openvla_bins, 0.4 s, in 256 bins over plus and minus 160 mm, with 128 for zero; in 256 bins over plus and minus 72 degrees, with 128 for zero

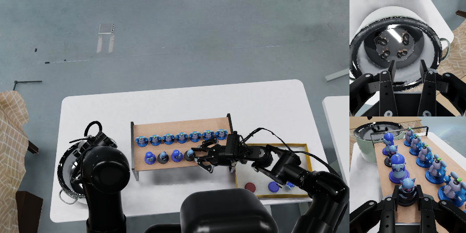R 72 143 1158, -86 0 50, 24 -87 42, 31. L -309 208 1106, -26 43 86, -64 59 -49, 45. Camera 1278, -2 -44 -90

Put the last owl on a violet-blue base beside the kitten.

128 129 128 128 128 128 124 128 128 128 128 128 128 131
